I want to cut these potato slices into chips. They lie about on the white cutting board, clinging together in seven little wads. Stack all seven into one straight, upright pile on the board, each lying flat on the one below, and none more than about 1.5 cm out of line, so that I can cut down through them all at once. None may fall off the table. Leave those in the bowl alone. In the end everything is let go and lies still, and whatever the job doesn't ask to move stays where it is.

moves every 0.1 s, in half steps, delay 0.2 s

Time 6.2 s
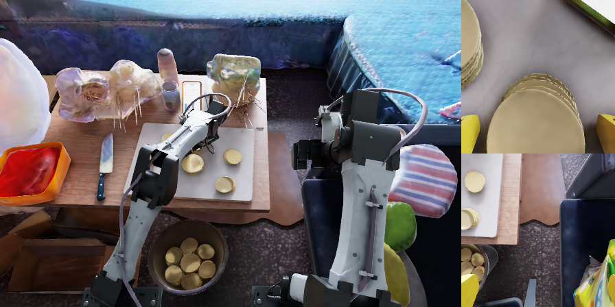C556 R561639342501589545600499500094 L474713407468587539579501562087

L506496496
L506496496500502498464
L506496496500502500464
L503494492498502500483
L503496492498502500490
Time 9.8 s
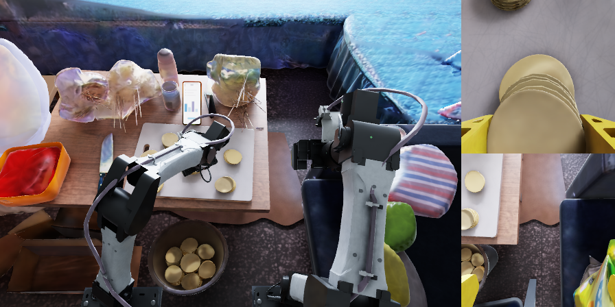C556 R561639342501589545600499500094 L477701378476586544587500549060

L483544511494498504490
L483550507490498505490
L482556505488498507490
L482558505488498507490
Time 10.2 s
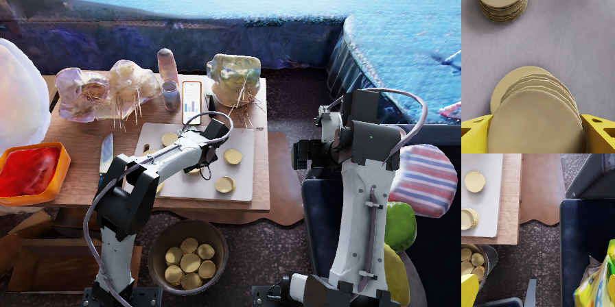C556 R561639342501589545600499500094 L478701381477585547588496548060

L482556505490498505490
L484550503490498505490
L484546497490498505490
L486546495490498505490
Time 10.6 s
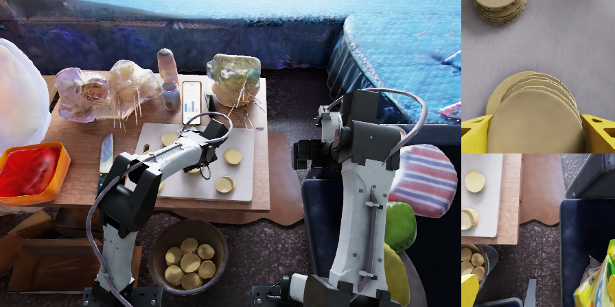C556 R561639342501589545600499500094 L477703383477585547587497548060

L486546495490498505490
L485546493488498505490
L483546491488498505490
L487540493490498505490
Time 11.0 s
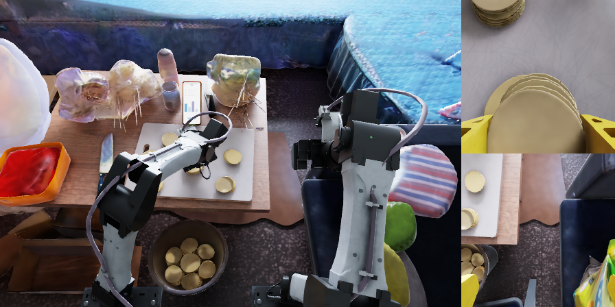C556 R561639342501589545600499500094 L477704383477585547587497548060

L493524492494500502490
L498512494
L498506494
L498506494
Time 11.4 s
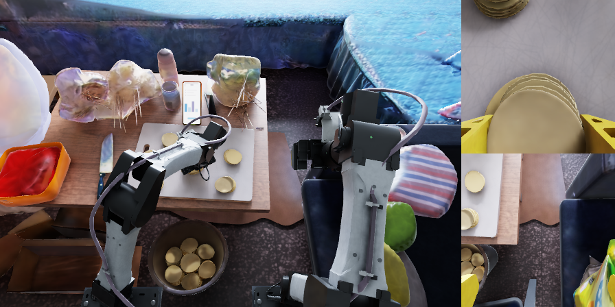C556 R561639342501589545600499500094 L475708383475586544587500549060

L498506494
L498506494
L500504496
hold
hold
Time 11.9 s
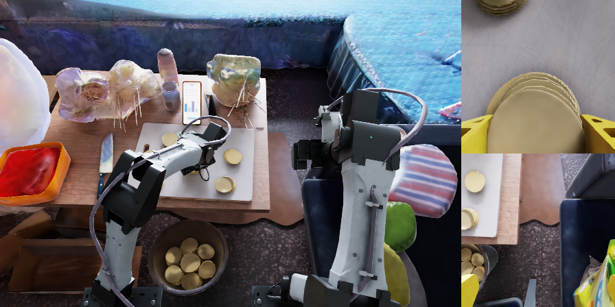C556 R561639342501589545600499500094 L475709382475586544587501549060

hold
L500500500500500500526
L500498500500500500526
L508448501506500498516
L516396505512500493500
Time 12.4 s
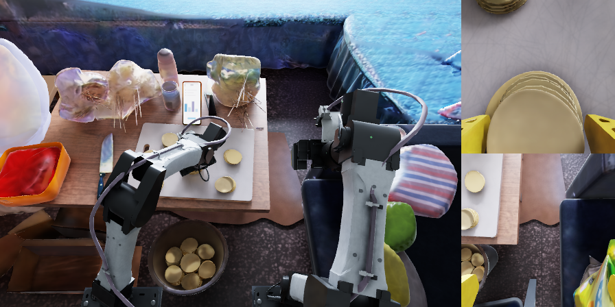C556 R561639342501589545600499500094 L475709382475586544587501549084

L548388504510502493500
L585384512511504491500
L619412513513506491500
L637446512512506493500
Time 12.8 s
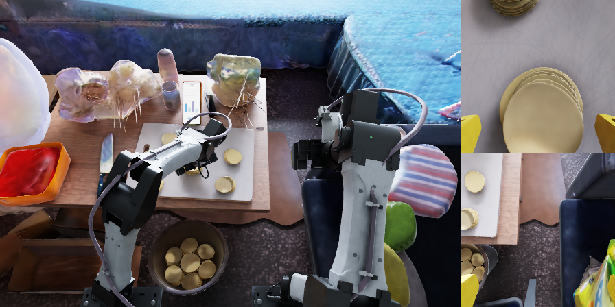C556 R561639342501589545600499500094 L477700381474587541587504548085

L637492514506504498500
L630514516504502500500
L616540519504500500500
L608558520504500500500
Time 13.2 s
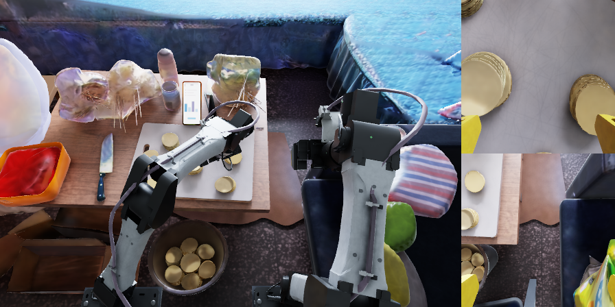C556 R561639342501589545600499500094 L496695383478587544590501543085

L569542513
L537520505
L514490503506498498500
L512476505510498495500
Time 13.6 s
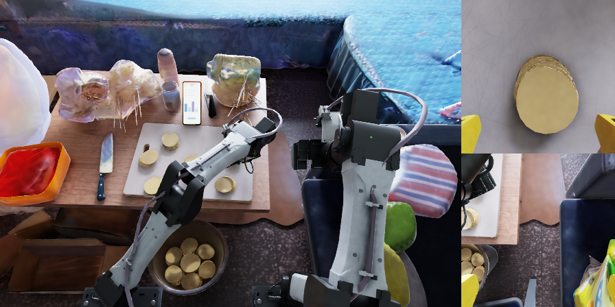C556 R561639342501589545600499500094 L511706385477588542591504542085

L512478503508498497500
L510478501508498497500
L510482499
L506492498
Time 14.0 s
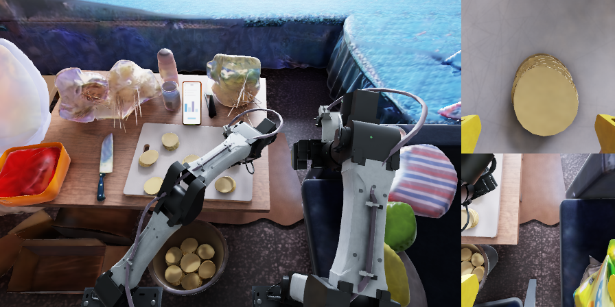C556 R561639342501589545600499500094 L511704386477587544590502543085

L504492498
L500492500
L500494500
L500494500
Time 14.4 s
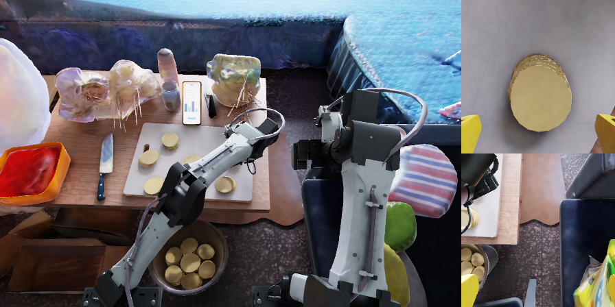C556 R561639342501589545600499500094 L512704386477586545590501543085

L500494498
L498494498
L498494498
L500496498
hold
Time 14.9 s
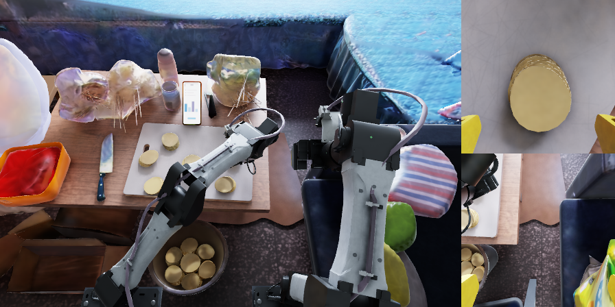C556 R561639342501589545600499500094 L512704386478586545590501543085

hold
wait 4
L497516508
L493528517
L489536517
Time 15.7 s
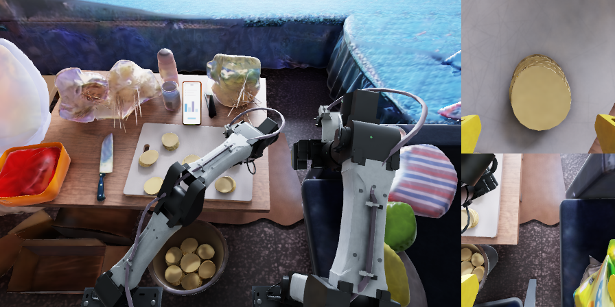C556 R561639342501589545600499500094 L513703386478586546590500543085

L487538515
L485542513494500504500
L481546513492498505500
L479550516492498505500
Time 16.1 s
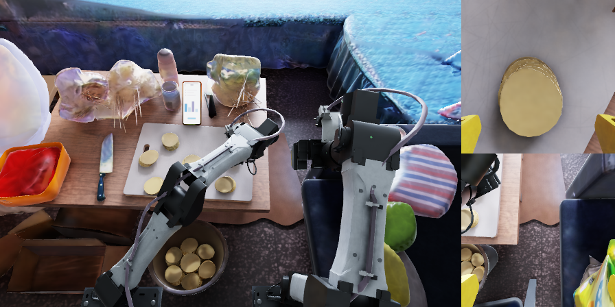C556 R561639342501589545600499500094 L514704388480586548590497543085

L479556518492498505500
L481560517492498505500
L481566515490498507500
L483564511490498507500
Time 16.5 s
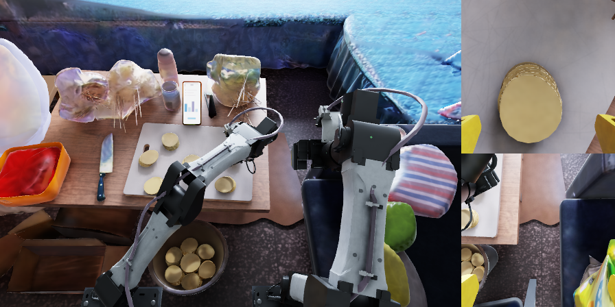C556 R561639342501589545600499500094 L513704389480585548590497543085

L485556511492498507500
L487544509492500505500
L487542511494500504500
L487542511494500504500
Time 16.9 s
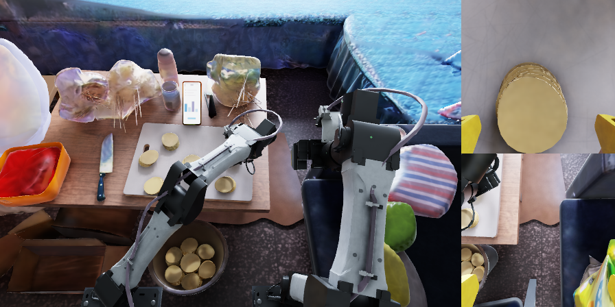C556 R561639342501589545600499500094 L512707389479586547590498544085

L487542509494498504500
L488538507494498504500
L492524505
L498508500
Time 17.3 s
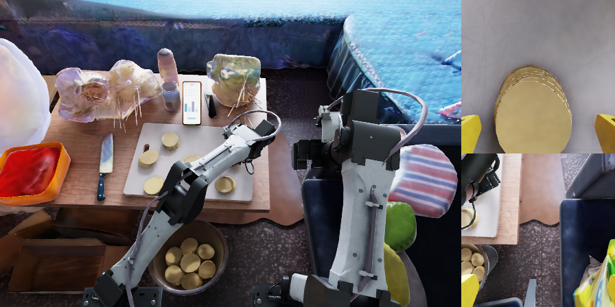C556 R561639342501589545600499500094 L511711390478586546590500544085

hold
L502496500
L502496500
hold
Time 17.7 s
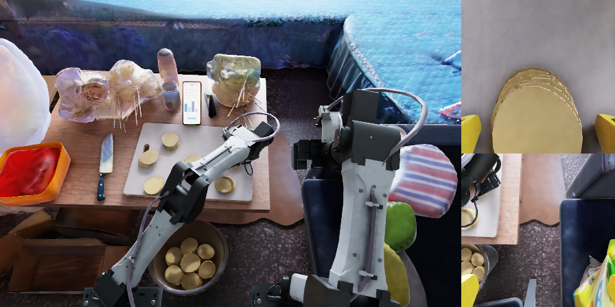C556 R561639342501589545600499500094 L511713391477586545590501544085

hold
hold
hold
L500502498498500500466
L500502498500500500466
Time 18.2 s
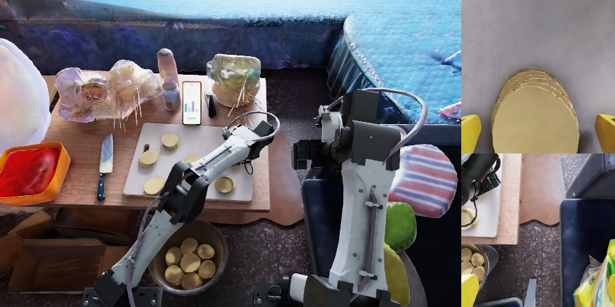C556 R561639342501589545600499500094 L511712391477586545590501544085

L500502500500500498484
L500502500500500500493
L498504498500500500493
L498502498500500500493
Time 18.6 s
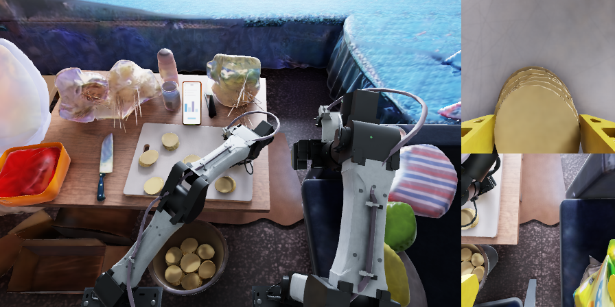C556 R561639342501589545600499500094 L511712391478587545590500544059

L502450496504500498490
L510400493508500493490
L481386481508500493504
L462382479513500489500
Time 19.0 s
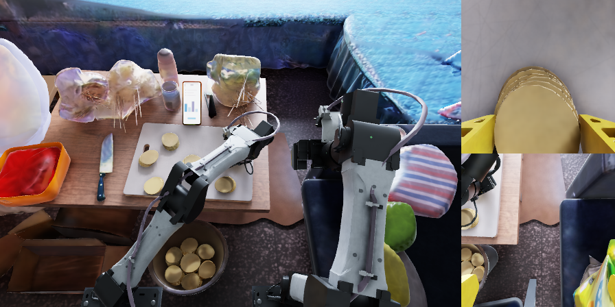C556 R561639342501589545600499500094 L509711389475587542590505544058

L427394463509500491500
L405408465508500493500
L393428468506500498500
L391444466
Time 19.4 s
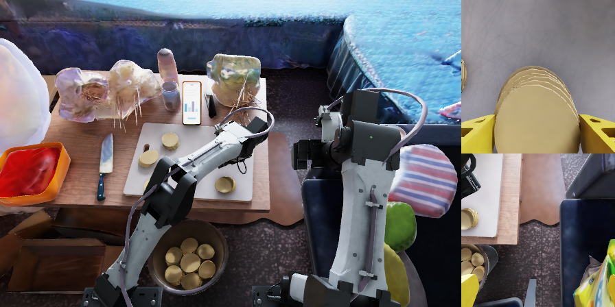C556 R561639342501589545600499500094 L501699384478586545590499544058

L395472462500504502500
L395496460498504502500
L432496473
L469486484
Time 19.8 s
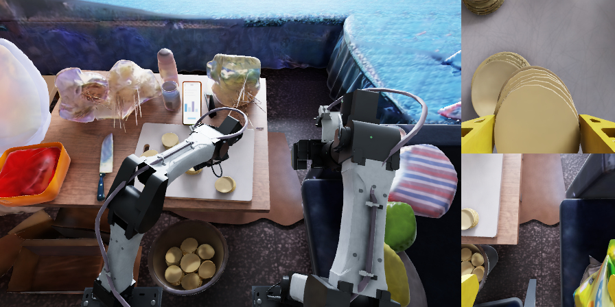C556 R561639342501589545600499500094 L482698378477586545589501546058

L500474496504506498500
L506468500506504496500
L506468500508502495500
L504468500508502495500
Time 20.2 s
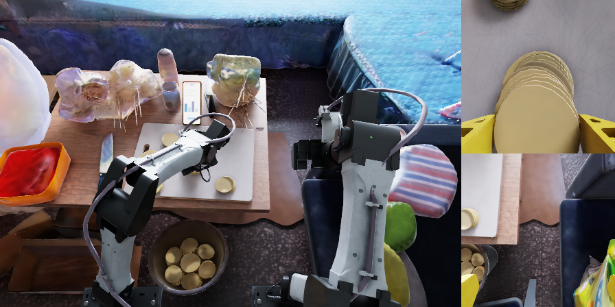C556 R561639342501589545600499500094 L477700376475587542589504545058

L504472500506502496500
L502484498
L502498498
L502504498
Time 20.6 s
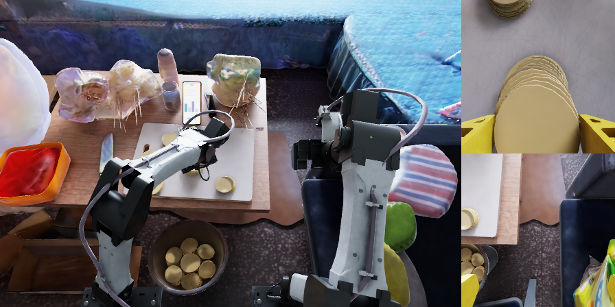C556 R561639342501589545600499500094 L477696377477587545590501544058

hold
hold
L495514508
L491526515
L489534515
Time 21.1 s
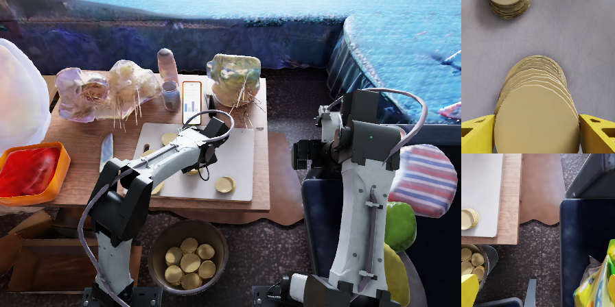C556 R561639342501589545600499500094 L478696377478586545590500544058

L483540513494498504500
L483542511494498504500
L485546511492498505500
L485548509492498505500
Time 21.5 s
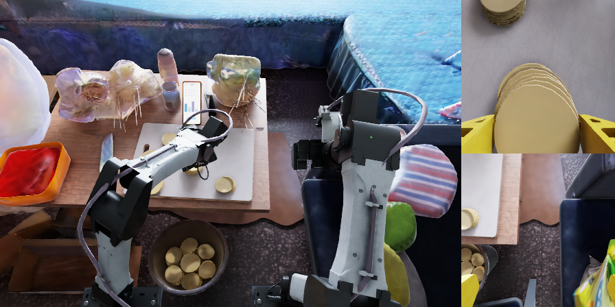C556 R561639342501589545600499500094 L478696379480586548590497543058

L485548507492498505500
L485548507492498505500
L486544505492500505500
L486540503492500505500
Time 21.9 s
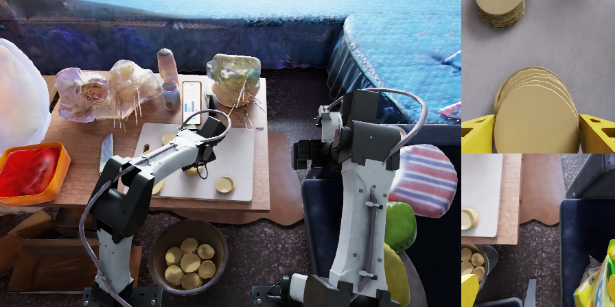C556 R561639342501589545600499500094 L477699381480585548590497543058

L488536499490498505500
L490536499492498505500
L490534499492498505500
L490534499492498505500
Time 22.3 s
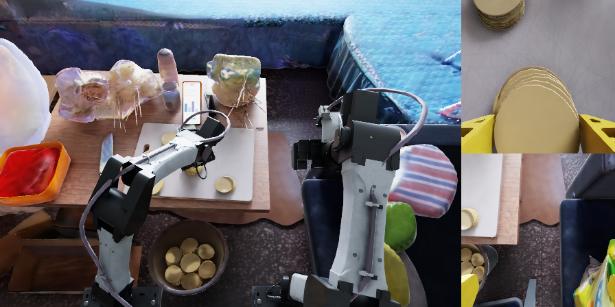C556 R561639342501589545600499500094 L476700382480585548590497543058

L490526499494498504500
L494514500
L498504500
hold
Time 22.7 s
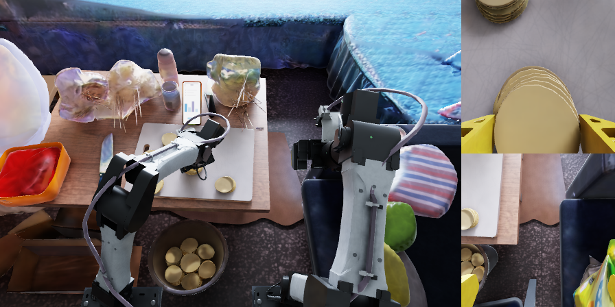C556 R561639342501589545600499500094 L475704381478587545590500544058

hold
L498502500500500500527
L498500500500500500527
L506450502504500498515
L514398503508500493500
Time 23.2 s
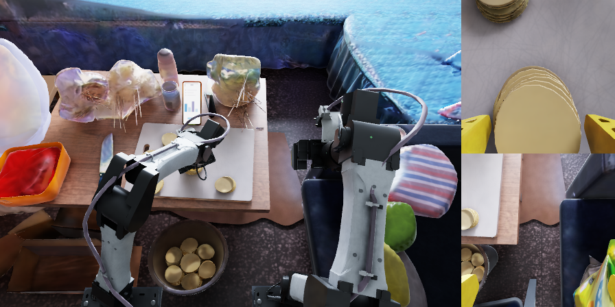C556 R561639342501589545600499500094 L475704381478587545590500544084

L504366520507502489500
L495342538511502483500
L467396563505502484500
L444460582497502486500
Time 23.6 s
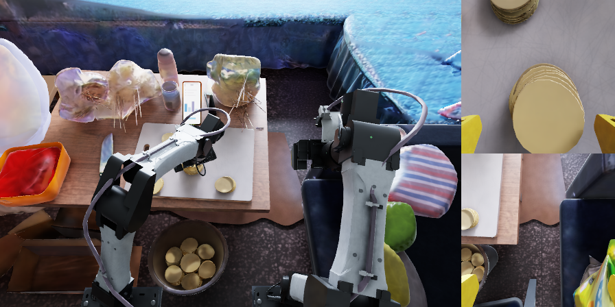C556 R561639342501589545600499500094 L473697380476589540590505544084

L436512587491506491500
L438548583483510493500
L447568570481512491500
L453570570485512489500
